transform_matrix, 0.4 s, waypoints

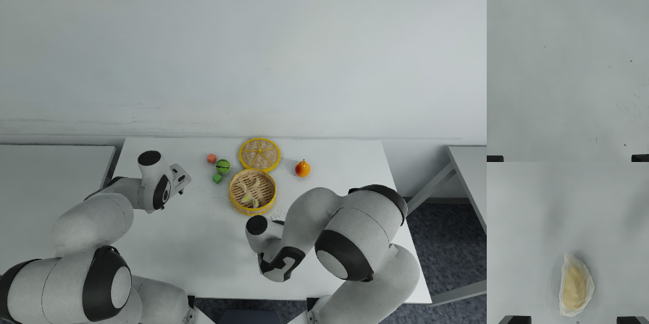R 222 -50 59, 1 -11 -99, 100 9 0, 51. L 372 313 212, 0 0 -100, 72 -69 0, 78. Camera -115 1 1185, 56 3 -83, 2 -100 -2
right matrix: -0.086 0.996 0.008 0.222 0.990 0.087 -0.113 -0.050 -0.114 -0.002 -0.994 0.059; gripper: 0.051
left matrix: 0.692 0.721 0.002 0.372 0.721 -0.692 -0.002 0.313 0.000 0.003 -1.000 0.212; gripper: 0.078

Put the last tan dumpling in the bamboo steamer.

right matrix: -0.022 1.000 0.001 0.223 0.992 0.022 -0.123 -0.042 -0.123 -0.002 -0.992 0.031; gripper: 0.052
left matrix: 0.688 0.725 -0.002 0.373 0.725 -0.688 0.004 0.313 0.001 -0.005 -1.000 0.211
